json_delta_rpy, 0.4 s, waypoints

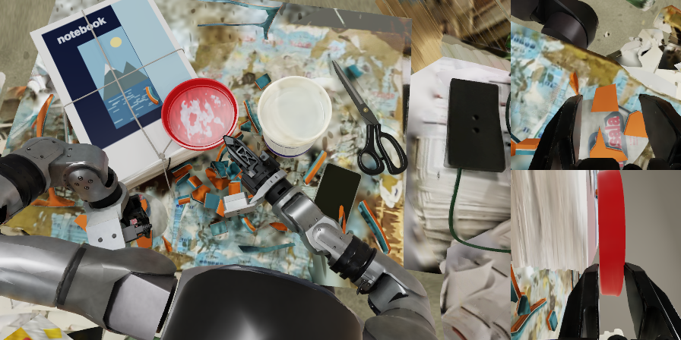R 248 116 105, 53 85 -2, 3 1 100, 18. L 53 230 76, -45 -25 -86, -50 87 1, 42. Camera 63 20 704, 24 6 -97, 26 -97 0

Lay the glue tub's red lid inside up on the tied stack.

{"right": {"position": {"x": -3.1, "y": 3.1, "z": -5.1}, "rotation": {"roll": 0.0, "pitch": -1.1, "yaw": 0.3}, "grip": 0.00}, "left": {"position": {"x": -0.1, "y": 0.0, "z": 0.0}}}
